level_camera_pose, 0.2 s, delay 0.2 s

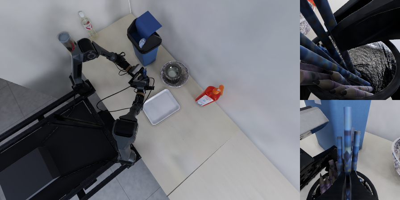R -43 788 369, 15 27 95, 99 0 -16, 7. L -56 844 372, 72 41 -56, -61 0 -79, 86. Camera 911, 0 97 26, 100 0 0
R489697342515527595599500484007 L486711343572541444439500421086

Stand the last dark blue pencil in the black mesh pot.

R489697342515527595599500484026 L486711343572541444439500421070
